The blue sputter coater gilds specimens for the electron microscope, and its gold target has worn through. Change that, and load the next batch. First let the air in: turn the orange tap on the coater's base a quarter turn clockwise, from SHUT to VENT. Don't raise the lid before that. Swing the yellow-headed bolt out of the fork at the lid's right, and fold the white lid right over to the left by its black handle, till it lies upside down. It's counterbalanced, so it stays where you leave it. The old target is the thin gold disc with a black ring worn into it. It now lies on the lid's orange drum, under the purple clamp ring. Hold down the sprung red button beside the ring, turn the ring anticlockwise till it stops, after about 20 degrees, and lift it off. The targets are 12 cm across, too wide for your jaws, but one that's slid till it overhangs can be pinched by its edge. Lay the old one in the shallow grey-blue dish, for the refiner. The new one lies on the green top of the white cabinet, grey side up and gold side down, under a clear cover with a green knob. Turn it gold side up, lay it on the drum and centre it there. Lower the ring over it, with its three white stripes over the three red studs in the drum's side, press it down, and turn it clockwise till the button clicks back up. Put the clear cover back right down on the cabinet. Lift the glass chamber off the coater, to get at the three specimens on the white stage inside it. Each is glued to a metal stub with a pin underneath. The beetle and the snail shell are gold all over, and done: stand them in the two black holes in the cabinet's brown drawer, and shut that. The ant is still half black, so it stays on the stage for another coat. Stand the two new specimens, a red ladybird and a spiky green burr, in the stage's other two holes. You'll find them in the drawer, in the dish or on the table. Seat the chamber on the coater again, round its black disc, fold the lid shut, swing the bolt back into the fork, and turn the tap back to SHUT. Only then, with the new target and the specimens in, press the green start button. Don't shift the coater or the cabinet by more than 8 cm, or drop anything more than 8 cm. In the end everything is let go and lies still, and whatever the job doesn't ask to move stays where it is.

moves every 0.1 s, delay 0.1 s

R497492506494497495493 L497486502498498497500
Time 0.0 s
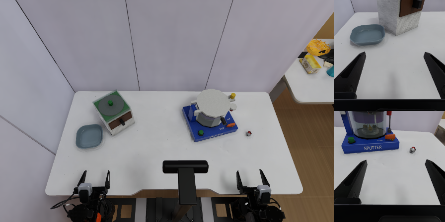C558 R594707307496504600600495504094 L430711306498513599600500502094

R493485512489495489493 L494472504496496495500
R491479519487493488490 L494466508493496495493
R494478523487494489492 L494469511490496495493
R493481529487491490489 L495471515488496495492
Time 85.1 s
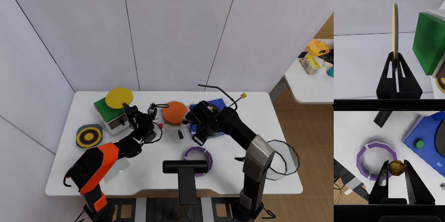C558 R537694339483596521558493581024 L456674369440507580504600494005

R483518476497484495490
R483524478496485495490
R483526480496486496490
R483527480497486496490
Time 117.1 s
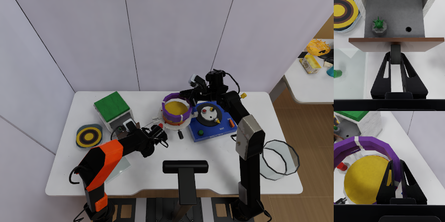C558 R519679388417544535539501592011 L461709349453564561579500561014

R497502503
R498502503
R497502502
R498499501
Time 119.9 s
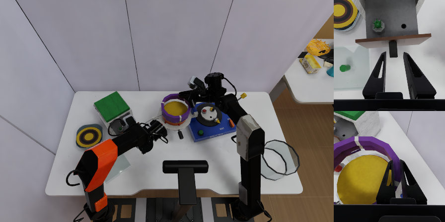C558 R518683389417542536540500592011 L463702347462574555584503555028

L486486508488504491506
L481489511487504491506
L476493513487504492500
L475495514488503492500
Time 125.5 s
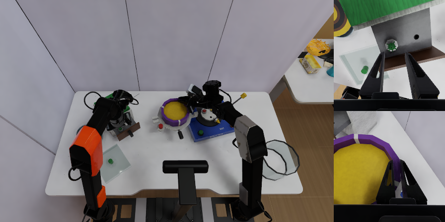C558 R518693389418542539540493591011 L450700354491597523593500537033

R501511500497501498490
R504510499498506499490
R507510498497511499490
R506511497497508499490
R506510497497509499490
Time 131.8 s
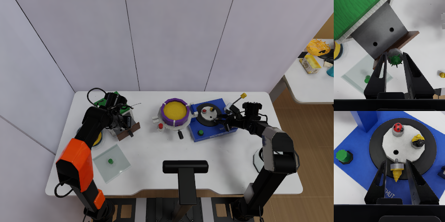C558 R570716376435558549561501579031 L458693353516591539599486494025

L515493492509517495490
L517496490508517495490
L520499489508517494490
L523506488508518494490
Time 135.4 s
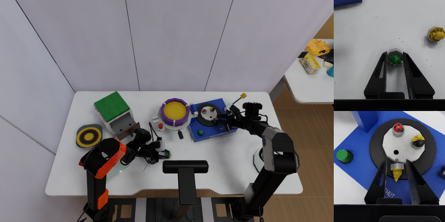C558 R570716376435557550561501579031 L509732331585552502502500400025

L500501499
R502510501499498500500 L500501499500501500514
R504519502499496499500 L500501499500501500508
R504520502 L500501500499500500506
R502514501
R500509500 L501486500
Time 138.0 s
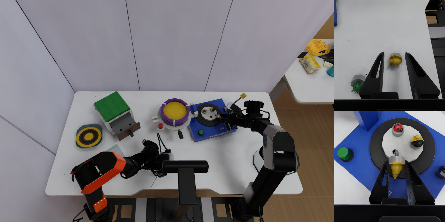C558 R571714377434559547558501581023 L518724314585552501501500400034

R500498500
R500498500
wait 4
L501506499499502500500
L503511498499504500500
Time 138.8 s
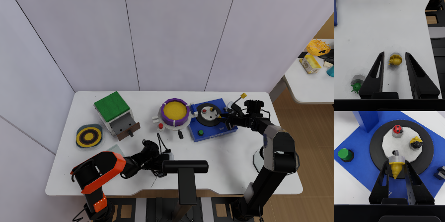C558 R571714377434558547558500581023 L519724314585552500500500400034

L503515498499504501500
L502514498499503501500
L501512498
L500511499
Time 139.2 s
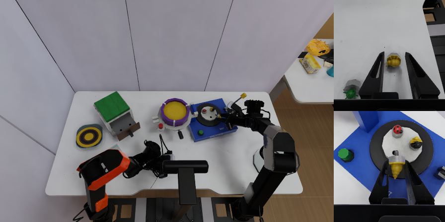C558 R571714377434558547558500581023 L520728313585552496496499400034

L500508499
L500508499
L500508500
L500508500
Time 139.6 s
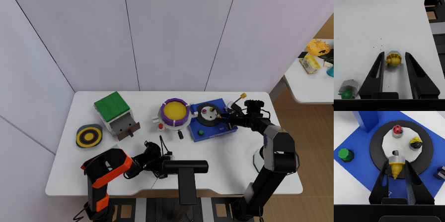C558 R571713377434558547558500581023 L520731313585552496496499400034

L499505499
L500502499
L500500500500501500467
L500500500500501500467
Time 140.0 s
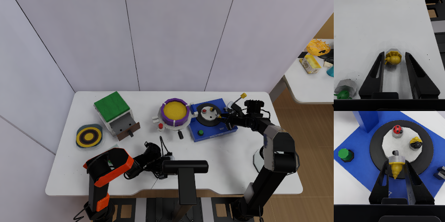C558 R571713377434558547558500581023 L520732313585552496496499400029

L500500500500500500477
L500501501500500500477
L500500500500500500477
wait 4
R496501494495507500490 L500491500
R492502487490513500490 L500481500
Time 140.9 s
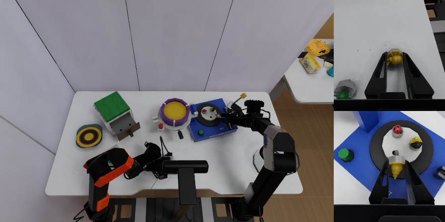C558 R571714377435559548560502580023 L520732312585553495495498400024

R487501482490514499490 L499470502500499500490
R486502482490514499490 L498462504501497498490
R486502481489514499490 L492463509499490500490
R487503481489515499490 L486469514497484502490
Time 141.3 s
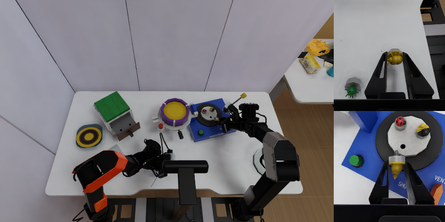C558 R568714371447567551577512563023 L518724313583555496499495400024

R487503481489514499490 L484471515496483502490
R487503480489514499490 L483472515496483502490
R487504481488514499490 L482472515496483503490
R487503482489514499490 L482472515496483503490
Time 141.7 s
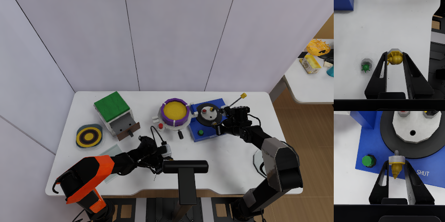C558 R564715364460576551589520541023 L512716319578561511524488404024

R487503483489514499490 L482473515496482503490
R486502483489514499490 L482474514496482503490
R486503483489514499490 L481476514495483503490
R485503482489513499490 L481478514495483503490
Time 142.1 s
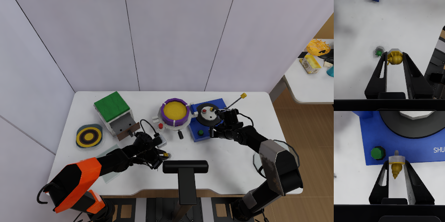C558 R560716357472585545596524515023 L504709324569568525548482414024

R485504482489514498490 L478480515496482504490
R484506482489514498490 L477482515496483504490
R483506482489514499490 L474483516496482503490
R484506482489514498490 L472484517496481503490
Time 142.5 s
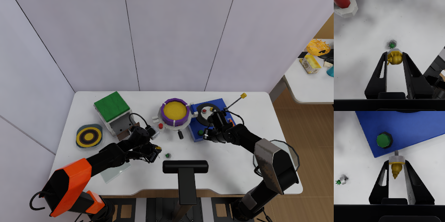C558 R555718349483592536597523488023 L495703329557575535569480431024

R485506482489513498490 L469487516496481503490
R484507482488513499490 L468488517497481503490
R485507483488514498490 L467490516497481503490
R485507483489514498490 L467491516496481503490
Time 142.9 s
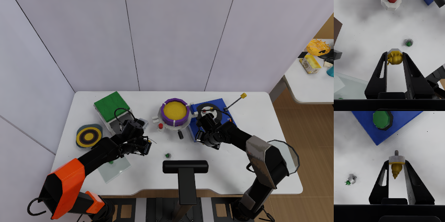C558 R550720341491597523591517463023 L483699335542580543586480453024

R485507483489514498490 L466492516496481504490
R485507482488514499490 L466492517496481504490
R484507482488514499490 L467494517496481504490
R485507483489514498490 L467494517496481504490
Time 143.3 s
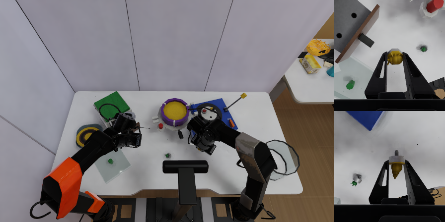C558 R544722334496600508580508441023 L470696341526584547596482478024

R488514487492510499490 L467495516495481504490
R492521491495506499490 L466495517495481504490
R497523494497503499490 L468497518495481505490
R499523496 L469499518495481505490
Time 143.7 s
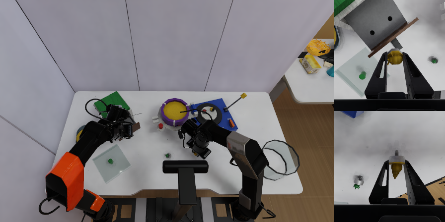C558 R540727330498600499572501430023 L457693346510588546599487505024

R501517498 L480505517491483504490
R501512498 L488510516487485504490
R500506499 L495517516485487504490
R500503499 L497522515485488504490
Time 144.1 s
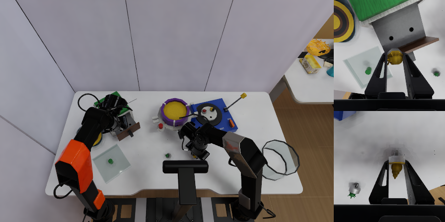C558 R540732329498600498572500430023 L450694351496594535596493529024

R500502499 L499517510490493503490
R500502499 L499516507496498502490
R500502499 L499514503
R500502499 L499511500
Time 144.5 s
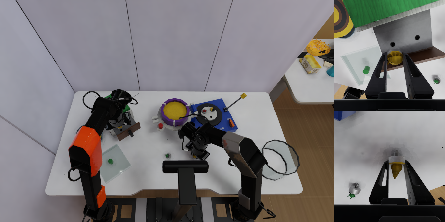C558 R540733329498600498572500430023 L449700355491597524593500537024

R500502499 L499507500
L499505500
L499506500
L499506500
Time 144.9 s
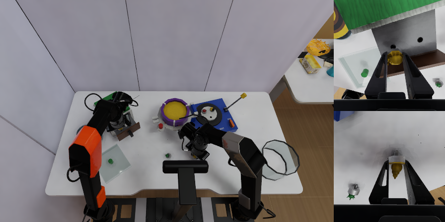C558 R540733329498600498572500430023 L449704355491597524593500537024

L499505500
L499502500
hold
hold
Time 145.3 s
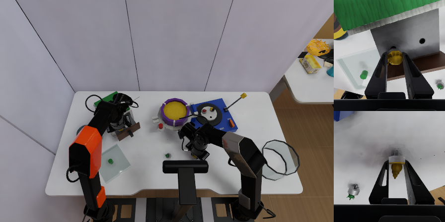C558 R540733329498600498572500430023 L449706355491597523593500537024

hold
hold
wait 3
R500502500 L498500501
R500503500 L497500502
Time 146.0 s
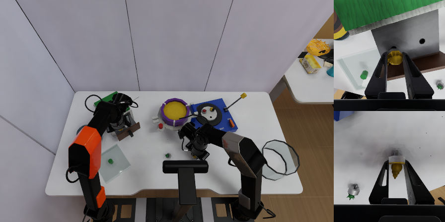C558 R540733329498600498572500430023 L449706355490597524593500537024

R500502500500500500514 L497500502
R500501500500500500509
R500501500500500500506
hold
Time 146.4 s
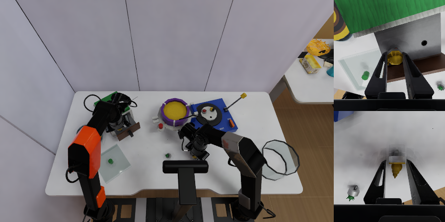C558 R540734329498600498572500430032 L448706355490597524593500538024

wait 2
R500485500
R500470500
R494470499501493501500
R489476497502487502500
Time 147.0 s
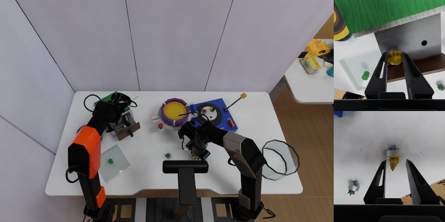C558 R540728329499600497573498431032 L448706355490597524593500538024

R485485493502483501500
R484490491502480501500
R484492490502479501500
R484491491502480501500
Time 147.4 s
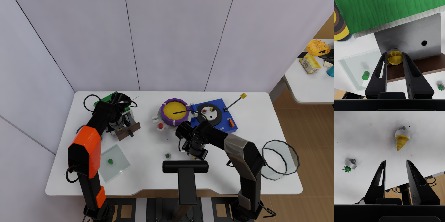C558 R535723326498600498588501452032 L448706355490597524593500538024

R484491492502481501500
R484492493502480501500
R485493495502480501500
R485493496502480501500
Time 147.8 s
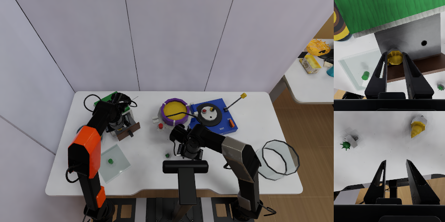C558 R529720322496600499598504479032 L448706355490597524593500538024

R488494498502480500500
R490495499502481500500
R492496500502481501500
R492496500502481501500
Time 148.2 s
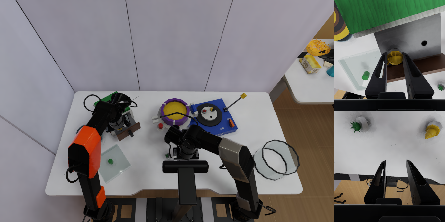C558 R524718321495600500600505508032 L448706355490597524593500537024

R492495500502481501500
R492496500502480501500
R492496501501480501500
R492496501501481501500
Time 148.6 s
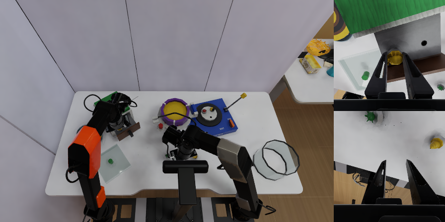C558 R521717321494600501593505537032 L448706355490597524593500537024

R491496501502481501500
R491496500502481501500
R492496501502481501500
R493497502501481501500
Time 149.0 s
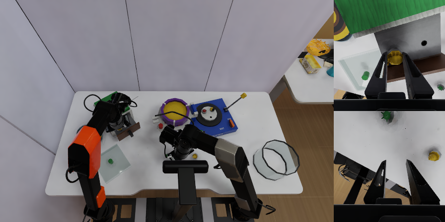C558 R518716321492600501578505562032 L448706355490597524593500537024

R493498502501481501500
R492498503501481501500
R493499503501480501500
R493499503502481501500
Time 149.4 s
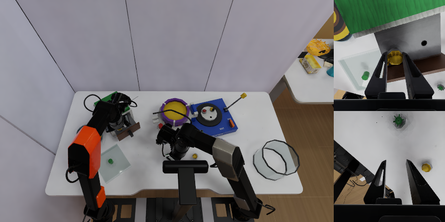C558 R515715322491600500556505582032 L448706355490597524593500537024

R493501504502481501500
R492502506501481501500
R492504508501481501500
R492506510501481501500
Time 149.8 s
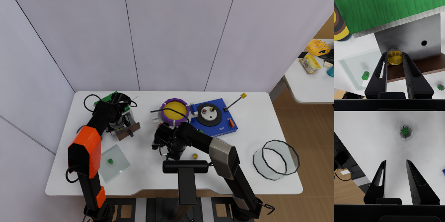C558 R512716323490599500530503595032 L448706355490597524593500537024

R494507512501482501500
R495509513502482501500
R495509512502481500500
R495508512501483500500
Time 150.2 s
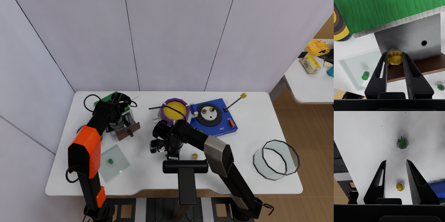C558 R509719327489599498501502600032 L448706355490597524593500537024

R496506508500490501500
R499506505500496501500
R500506503501497501500
R500507502501497500500
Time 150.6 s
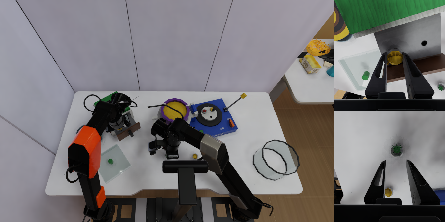C558 R508723329489599497487501599032 L448706355490597524593500537024

R501507502500497500500
R501506503500497500500
R501506503500498500500
R500505502
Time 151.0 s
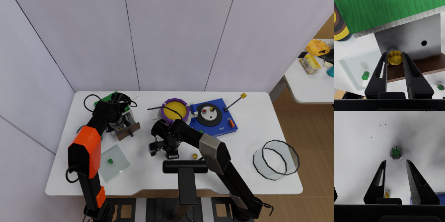C558 R508726330489599497482501598032 L448706355490597524593500537024

R501502501
hold
hold
hold
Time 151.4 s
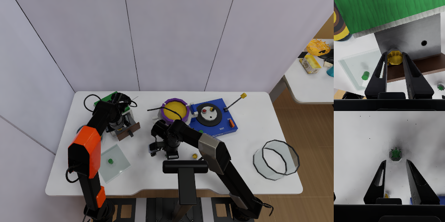C558 R508727330489599497482501598032 L448706355490597524593500537024

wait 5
L502503500
L503505500
L503507499
L501507499
L500505499
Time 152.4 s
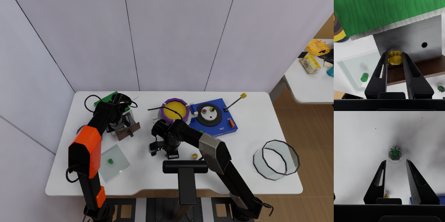C558 R508727330489599497482501598032 L448707356490596524593500538024

L501505500
L501507500
L500507499
L500508498
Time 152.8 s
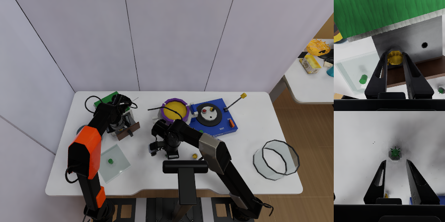C558 R508726330489599497482501598032 L448709356491596525593499538024

L500508499
L500506499
L500503499
L500504499
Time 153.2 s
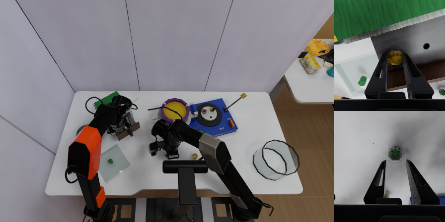C558 R508726330489599497482501598032 L448710356491596525593499538024

L500504499
L500504499
L500504499
L500503499
L500503499
L500503499
R498508500500505500500 L500503499
R496517500500512500500 L500503499
R497517499500508499500 L500503499498500500514
R500513498 L500503499498500500509
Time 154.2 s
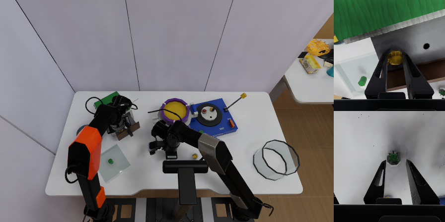C558 R507730331488599498491501600032 L448710356491596526593499538025

R499510498 L500503499499500500507
R500510499
R500506499 L501492499
R500503499 L501485500
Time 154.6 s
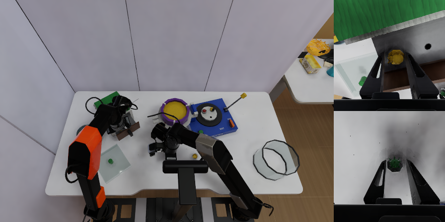C558 R507734331489599498492501600032 L448710356490596524593500538032

L501480501
L501485502
R500500500501500500468 L501487502
R500500500501500500468 L501487501
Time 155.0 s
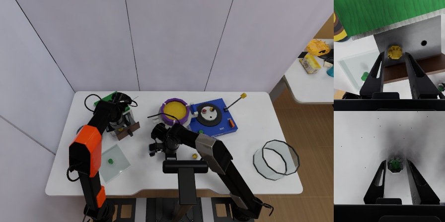C558 R507734331489599498492501600028 L448706356490597523593501538032

R500500499500500500477 L501486501
R499500500500500500477 L501488501
R499500500500500500477 L501488501
L501488501
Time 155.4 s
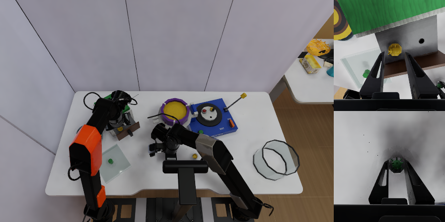C558 R507734331489599498492501600024 L448703356490597523593501537032

L501488501
L501491501
L501494500
L501496500
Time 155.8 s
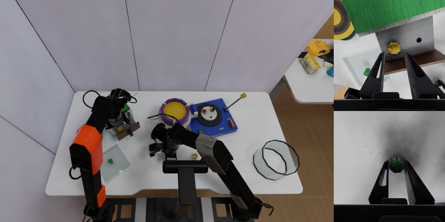C558 R507734330489599498492501600024 L448701356490597523593501537032

L501496500
L501496500
L501495500
L500496500
L500498500
hold
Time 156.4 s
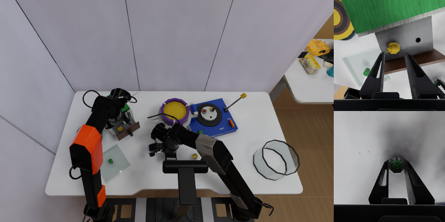C558 R507734331489599499492500600024 L448700356490597523593500537032

hold
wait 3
R501491500 L505490490505500502500
R500481500 L509480481510500504500
R501473497 L521480478514505503500
